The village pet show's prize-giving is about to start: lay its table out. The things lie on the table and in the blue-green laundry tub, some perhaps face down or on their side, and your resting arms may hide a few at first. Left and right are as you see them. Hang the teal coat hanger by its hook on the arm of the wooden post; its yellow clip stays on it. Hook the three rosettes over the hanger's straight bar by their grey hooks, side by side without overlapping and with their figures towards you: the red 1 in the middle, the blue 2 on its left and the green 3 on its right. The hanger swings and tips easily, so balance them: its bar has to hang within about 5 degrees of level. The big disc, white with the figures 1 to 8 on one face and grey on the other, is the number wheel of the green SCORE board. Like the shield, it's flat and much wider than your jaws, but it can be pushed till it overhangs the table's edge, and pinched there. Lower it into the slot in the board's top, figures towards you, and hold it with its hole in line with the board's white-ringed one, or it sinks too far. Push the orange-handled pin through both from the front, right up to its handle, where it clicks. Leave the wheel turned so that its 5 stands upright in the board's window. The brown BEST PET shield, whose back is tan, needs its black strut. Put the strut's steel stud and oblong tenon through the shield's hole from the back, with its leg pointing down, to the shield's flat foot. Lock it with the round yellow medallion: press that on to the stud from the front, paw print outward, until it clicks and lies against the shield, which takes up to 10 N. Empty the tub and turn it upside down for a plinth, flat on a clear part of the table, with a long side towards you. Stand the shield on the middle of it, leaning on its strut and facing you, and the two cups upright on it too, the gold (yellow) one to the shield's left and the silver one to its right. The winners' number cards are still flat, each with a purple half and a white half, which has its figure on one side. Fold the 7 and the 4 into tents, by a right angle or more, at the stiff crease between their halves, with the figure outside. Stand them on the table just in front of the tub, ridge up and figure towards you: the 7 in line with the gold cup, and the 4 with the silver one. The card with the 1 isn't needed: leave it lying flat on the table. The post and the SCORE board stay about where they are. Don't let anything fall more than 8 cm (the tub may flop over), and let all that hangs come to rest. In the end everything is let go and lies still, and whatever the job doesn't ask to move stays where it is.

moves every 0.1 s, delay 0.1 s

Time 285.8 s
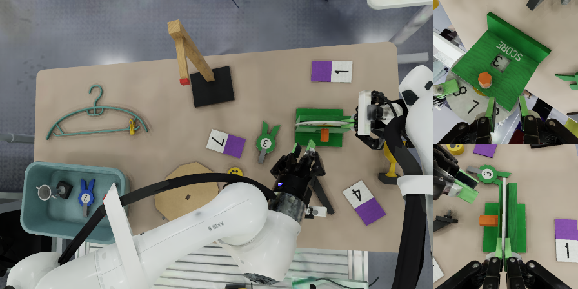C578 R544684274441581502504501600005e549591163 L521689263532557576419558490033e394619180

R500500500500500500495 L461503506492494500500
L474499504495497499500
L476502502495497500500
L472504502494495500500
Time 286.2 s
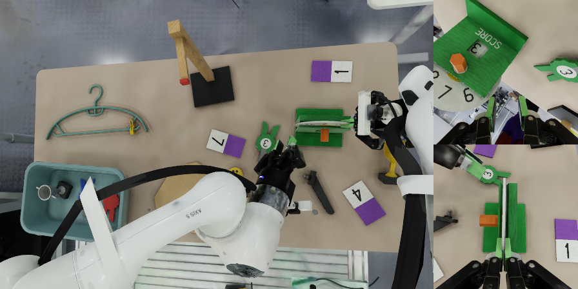C578 R544684274441581502504501600005e549591163 L510690265527563573421558480033e388613180

L460502507492493500500
L474500504495497499500
R498498500500500494495 L477502501495497500500
R497496500500500489495 L472504503494494500500
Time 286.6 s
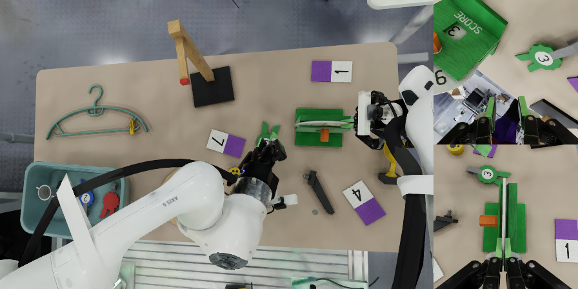C578 R544684274442581502504501600005e549591163 L498690267523568570423557470033e382609179

R495495500500501486495 L461502507493493500500
R497498498500501492495 L475499504495497500500
R499499498499500492495 L477503501495496500500
R498498499499500489495 L472504502494494500500
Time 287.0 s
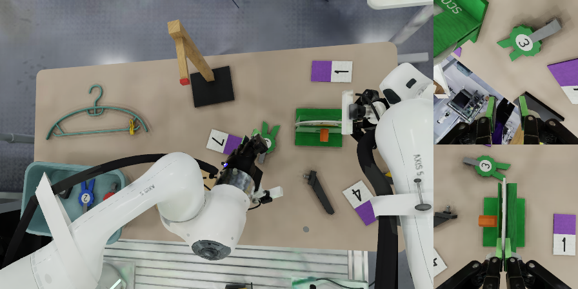C578 R543683274454589502505500600005e549590159 L487691269518573566426554460033e377605178

R495496500499500486495 L461502506493493500500
R497497499500500492495 L474499504496496499500
R498498498500500493495 L477501502496496500500
R498498499500500490495 L472504502494494500500
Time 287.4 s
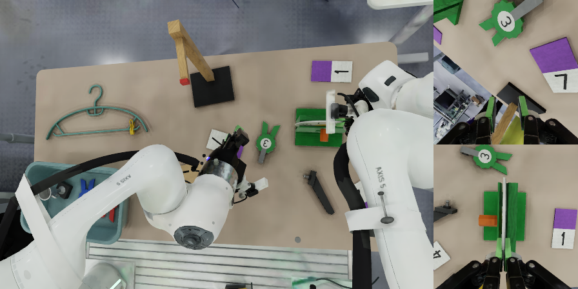C578 R541682274467594501505501600005e548589158 L476692271513578562430551450033e372602176

R494496500499500486495 L460503507493492500500
R496498499499500491495 L474499505496496500500
R498498499500500492495 L479501501496496500500
R497498499500500490495 L473503501495494500500
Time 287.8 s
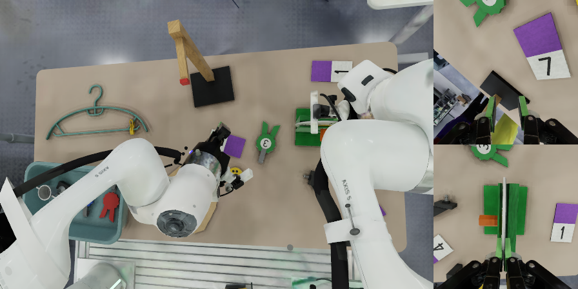C578 R540681274481598500505501600005e547589157 L464693273508582557435548441033e368599175

R494497500500500487495 L460502507494492500500
R496498500500500492495 L474500504496496500500
R498498500499500492495 L479501502496496500500
R497498500499500489495 L473503503495493500500
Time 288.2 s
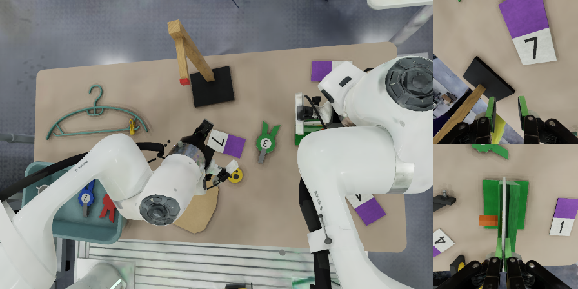C578 R538680274494600500505500600005e546589156 L453694276504585553440544433033e365597173

R493498501499500486495 L460502507494492501500
R496499500500500492495 L475500504496496500500
R498498500500501493495 L478501501496496500500
R496498500499500490495 L472502503495493501500
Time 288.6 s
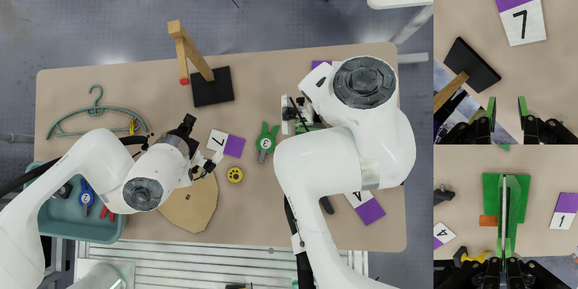C578 R537680274509600499505501600005e543590158 L442695277498589547446539425033e362596172

R493498500499500486495 L460502507495491501500
R495499501499500491495 L476499505497495500500
R497499501500500492495 L479501501497496501500
R497499500500500490495 L472502503496494501500
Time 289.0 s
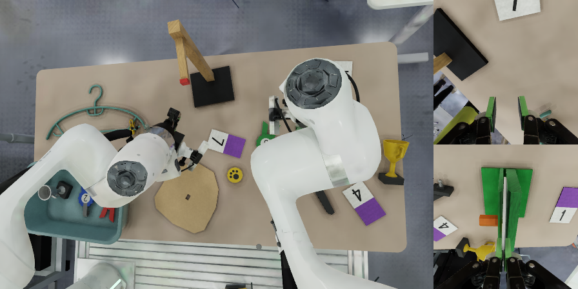C578 R535679274523597498505501600005e540591160 L430696280493591541453534418033e360595171

R493500500499500486495 L460501507495492501500
R495499501499500491495 L475501504496495500500
R497499501500500492495 L478501502496495501500
R497499501500500491495 L474501503496493501500
